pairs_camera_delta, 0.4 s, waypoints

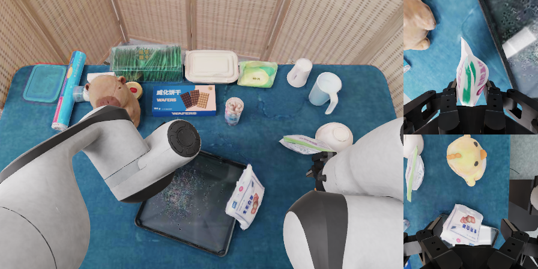R 230 128 568, 1 36 93, -6 93 -36, 85. L -178 88 763, -46 25 85, 65 75 12, 35. Camera 874, 1 -36 -93

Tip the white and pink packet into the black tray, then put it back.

L: position x=-16 y=+2 z=+32 rotation rx=+3.9 ry=-7.5 rz=+4.9 grip=-35
